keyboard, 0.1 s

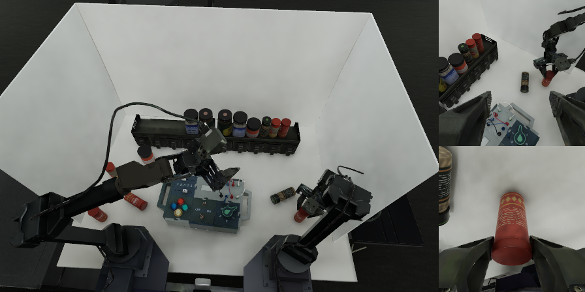R 352 1009 323, -29 91 -31, 74 0 -68, 41. L 27 609 341, 73 54 42, 50 0 -87, 66. Camera 1096, 0 84 54, 100 0 0

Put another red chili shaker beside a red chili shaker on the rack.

R> r15 w8 e1 x41
